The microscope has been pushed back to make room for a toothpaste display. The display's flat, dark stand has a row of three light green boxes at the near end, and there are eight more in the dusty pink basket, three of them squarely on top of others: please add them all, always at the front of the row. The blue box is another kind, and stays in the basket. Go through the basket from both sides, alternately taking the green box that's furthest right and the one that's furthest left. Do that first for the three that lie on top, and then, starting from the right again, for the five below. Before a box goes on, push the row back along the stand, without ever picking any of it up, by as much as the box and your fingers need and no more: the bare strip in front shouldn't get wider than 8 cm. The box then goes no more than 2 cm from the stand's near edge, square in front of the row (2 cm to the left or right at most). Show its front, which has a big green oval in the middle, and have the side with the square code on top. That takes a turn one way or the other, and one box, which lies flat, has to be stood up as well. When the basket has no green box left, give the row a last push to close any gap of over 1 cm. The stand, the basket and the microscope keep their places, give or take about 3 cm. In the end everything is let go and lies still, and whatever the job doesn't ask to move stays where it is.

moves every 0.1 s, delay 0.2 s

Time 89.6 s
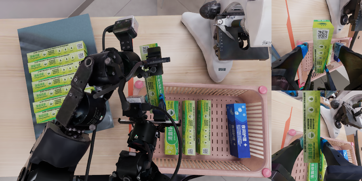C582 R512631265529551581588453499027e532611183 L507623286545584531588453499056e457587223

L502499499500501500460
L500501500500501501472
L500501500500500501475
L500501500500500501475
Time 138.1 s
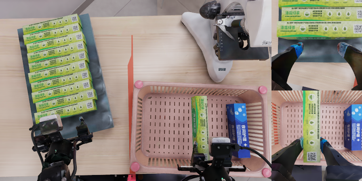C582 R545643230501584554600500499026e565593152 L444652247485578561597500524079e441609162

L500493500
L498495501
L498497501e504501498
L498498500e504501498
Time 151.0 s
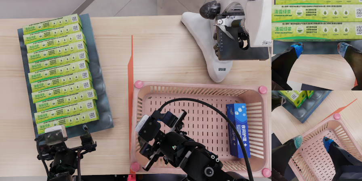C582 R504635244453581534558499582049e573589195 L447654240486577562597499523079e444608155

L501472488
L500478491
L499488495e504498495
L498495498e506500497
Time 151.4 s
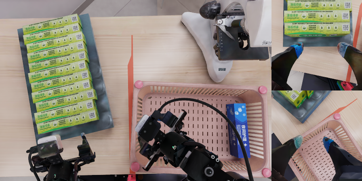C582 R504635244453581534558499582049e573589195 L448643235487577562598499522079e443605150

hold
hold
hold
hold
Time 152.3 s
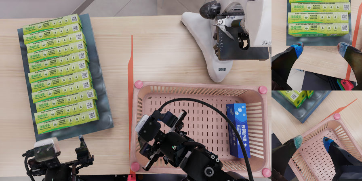C582 R504635244453581534558499582049e573589195 L448641234486577563597500523079e444605149

hold
hold
hold
hold
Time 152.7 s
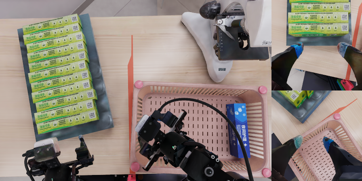C582 R504635244453581534558499582049e573589195 L448641234486577563597500523079e444605149

hold
hold
hold
hold
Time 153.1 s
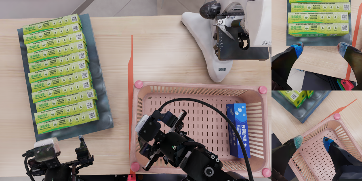C582 R504635244453581534558499582049e573589195 L448641234486577563597500523079e444605149

done
